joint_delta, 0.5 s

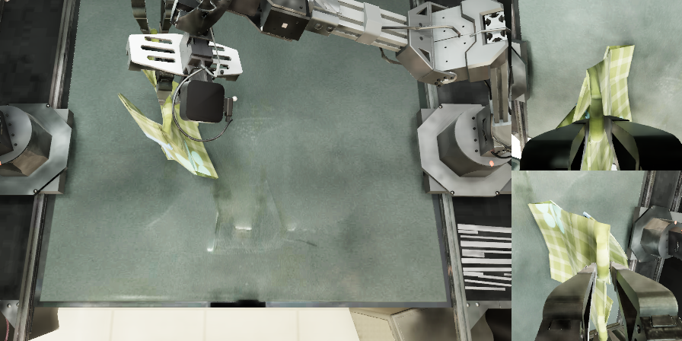R joints -4 31 -49 15 83 -103, -9 108 294, -24 42 -88, -13 88 46, 11. L joints 24 10 -14 -4 109 -78, 125 146 265, -20 16 -97, 18 -96 -20, 12. Camera -285 -24 862, 28 0 -96, 0 -100 0

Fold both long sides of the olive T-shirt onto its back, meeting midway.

R484478460548482558489 L512540357456616524488
